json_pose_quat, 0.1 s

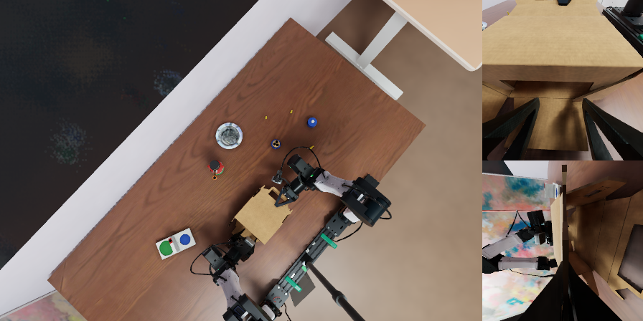R 250 -91 94, 10 95 -28, -2 -28 -96, 3. L 247 88 35, 0 -85 -52, -100 0 1, 60. Camera 358 -5 1345, 10 -9 -99, -75 -66 -1
{"right": {"position": [0.250, -0.091, 0.094], "rotation": [0.600, -0.798, 0.039, -0.036], "gripper": 0.003}, "left": {"position": [0.247, 0.088, 0.035], "rotation": [0.347, 0.620, -0.614, 0.344], "gripper": 0.060}}

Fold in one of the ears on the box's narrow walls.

{"right": {"rotation": [0.600, -0.799, 0.040, -0.036], "gripper": 0.000}, "left": {"position": [0.246, 0.085, 0.037], "rotation": [0.356, 0.618, -0.610, 0.346]}}
